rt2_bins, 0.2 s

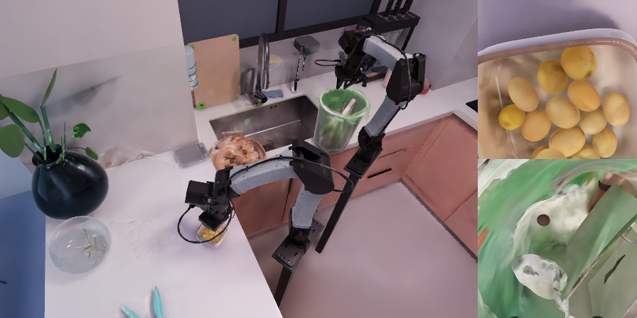R 236 -387 196, 17 -10 -98, -74 -67 -6, 29. L 238 427 74, 16 12 -98, 10 -99 -11, 12. Camera -139 727 969, 43 -49 -76, -75 -66 0

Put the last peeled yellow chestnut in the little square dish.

0 128 128 128 128 128 128 180 124 129 125 128 128 128 236
